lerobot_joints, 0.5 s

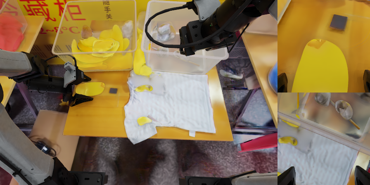R joints 16 93 95 -68 -1 -2, 359 -126 224, 37 13 -92, 31 -95 -1, 71. L joints 23 119 65 -47 53 104, 333 231 11, 21 -77 -60, -96 -27 1, 89. Camera 48 9 551, 45 3 -89, 4 -100 -2
{"right_j1.pos": 15.7, "right_j2.pos": 93.4, "right_j3.pos": 94.7, "right_j4.pos": -68.4, "right_j5.pos": -1.5, "right_j6.pos": -1.9, "right_grip.pos": 73, "left_j1.pos": 23.5, "left_j2.pos": 119.0, "left_j3.pos": 64.6, "left_j4.pos": -46.8, "left_j5.pos": 52.6, "left_j6.pos": 103.7, "left_grip.pos": 91}

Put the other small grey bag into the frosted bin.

{"right_j1.pos": 16.7, "right_j2.pos": 90.0, "right_j3.pos": 90.8, "right_j4.pos": -70.2, "right_j5.pos": -0.2, "right_j6.pos": -0.3, "right_grip.pos": 73, "left_j1.pos": 23.6, "left_j2.pos": 119.7, "left_j3.pos": 64.1, "left_j4.pos": -46.6, "left_j5.pos": 52.8, "left_j6.pos": 103.9, "left_grip.pos": 92}
